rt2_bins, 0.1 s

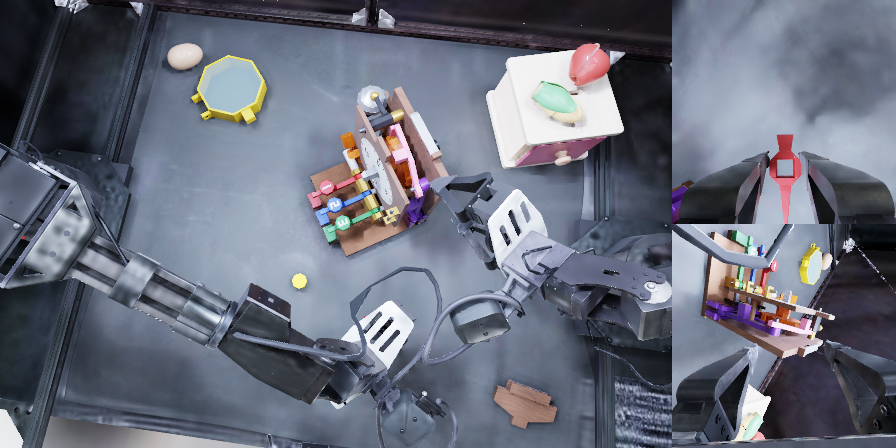R 27 -127 225, 48 62 -62, 32 53 78, 67. L -138 -89 76, 14 -45 -88, -77 51 -39, 22. Camera -128 -18 718, 23 4 -97, 13 -99 -1

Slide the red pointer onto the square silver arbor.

0 128 128 128 128 128 128 0 133 131 130 131 118 118 211
